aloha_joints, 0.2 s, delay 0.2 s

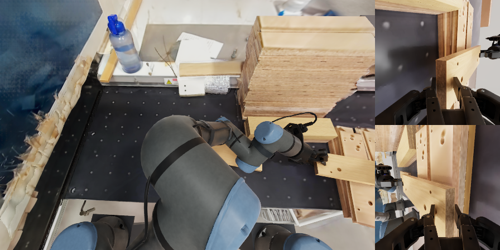R joints -155 -143 -56 -125 119 -71, 242 -830 86, 14 84 -53, -8 -52 -85, 33. L joints -138 -138 -92 4 49 -57, 295 -486 85, -13 -83 -54, -9 -53 84, 31. Camera 78 4 742, 48 4 -87, 5 -100 -1
[-2.405, -2.404, -1.599, 0.065, 0.856, -0.993, 0.35, -2.703, -2.488, -0.973, -2.186, 2.079, -1.248, 0.38]

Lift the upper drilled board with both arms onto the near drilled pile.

[-2.408, -2.418, -1.596, 0.076, 0.855, -0.995, 0.00, -2.704, -2.497, -0.978, -2.178, 2.078, -1.250, 0.00]
